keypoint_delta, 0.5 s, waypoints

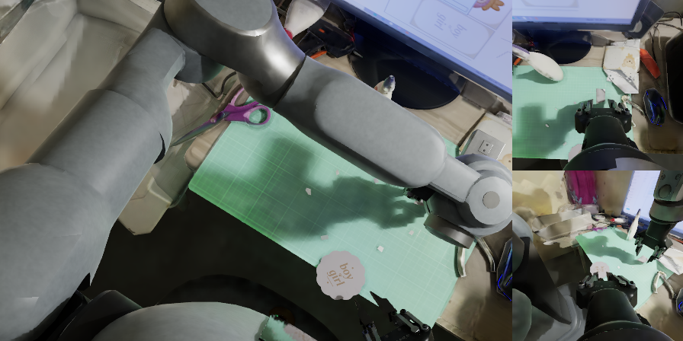R 165 954 40, -34 68 64, 89 0 46, 24. L 279 991 204, 11 97 19, 87 0 -50, 47. Camera 1016, 0 97 25, 100 0 0

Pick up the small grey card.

R500500500504500502496500497 L500512500496500502504500497
